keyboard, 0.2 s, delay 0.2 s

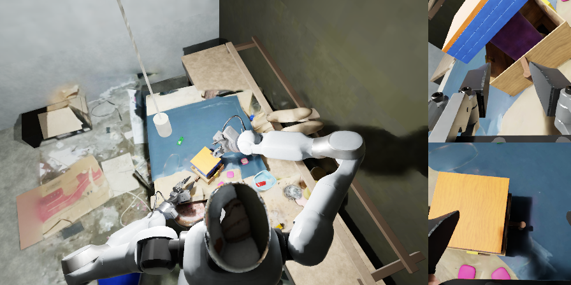R -9 1104 606, -47 80 37, 58 -4 81, 98. L -143 1244 476, 54 24 81, 48 71 -52, 40. Camera 1342, -1 87 50, 100 2 0

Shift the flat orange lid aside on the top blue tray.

R> a18 f1 s16 k1 e4 l2 L> i6 e3 j10
